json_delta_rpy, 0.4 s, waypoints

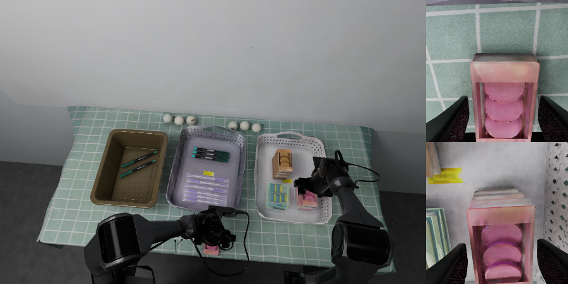R 302 -331 73, 0 -1 -100, -4 -100 1, 61. L 124 -1 25, 0 0 -100, -3 -100 0, 61. Camera -30 0 980, 49 2 -87, 8 -100 2

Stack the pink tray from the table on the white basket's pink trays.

{"right": {"position": {"x": -8.4, "y": 13.5, "z": 21.9}, "rotation": {"roll": 0.0, "pitch": 0.0, "yaw": 0.2}, "grip": 0.62}, "left": {"position": {"x": 4.2, "y": 5.7, "z": 30.5}, "rotation": {"roll": -0.1, "pitch": 0.1, "yaw": -0.9}, "grip": 0.60}}
